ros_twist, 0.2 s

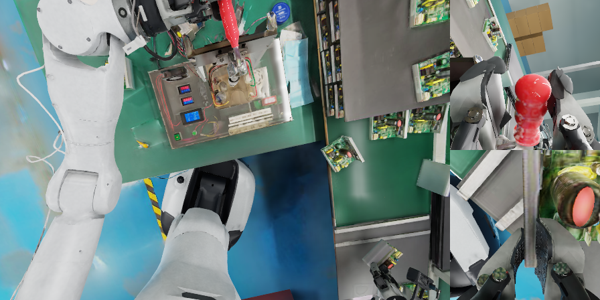R 73 -648 206, 26 -5 -96, -30 -95 -3, 8. L 647 101 440, 49 -87 0, -21 -12 97, 31. Camera 465 53 777, -21 -5 -98, 28 -96 -1

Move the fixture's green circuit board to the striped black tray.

right_twist: {linear: {x: -0.124, y: -0.220, z: -0.062}, angular: {x: 0.00, y: -0.01, z: -1.01}}
right_gripper: {position: 0.000}
left_twist: {linear: {x: 0.000, y: 0.000, z: 0.000}, angular: {x: 0.00, y: 0.00, z: 0.00}}
left_gripper: {position: 0.031}
